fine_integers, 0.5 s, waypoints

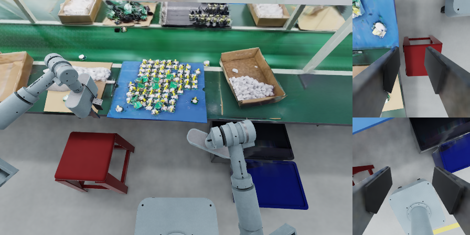R 442 -127 144, 24 -10 -96, -41 -91 -1, 62. L 609 366 144, 1 0 -100, -99 10 -1, 37. Base. Head 0 62. Camera 220 -1 815, 47 0 -88, 0 -100 0
44197,-12713,14431,29991,-6369,4031,6199,60862,36589,14374,-21005,23208,-97,3653,0,0,0,4,10803

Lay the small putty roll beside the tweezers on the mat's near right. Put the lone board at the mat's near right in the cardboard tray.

44211,-12711,14459,30000,-6373,4052,6078,60872,36585,14379,-21003,23207,-101,3598,2483,-10,32,4,10800
